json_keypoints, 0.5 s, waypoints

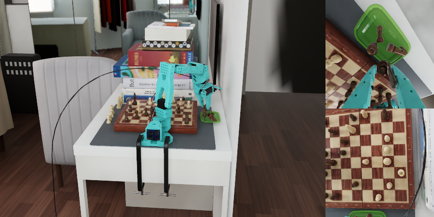R 173 -164 56, 17 -13 -98, -66 -75 -2, 11. Camera -1045 -149 492, 93 11 -34, 12 -99 -1
{"arm": {"points": [152.3, -149.0, 173.7, 183.1, -152.7, 56.8, 163.0, -175.7, 56.2]}}

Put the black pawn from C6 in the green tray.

{"arm": {"points": [151.4, -151.0, 164.4, 179.7, -160.0, 47.7, 166.3, -174.9, 47.3]}}
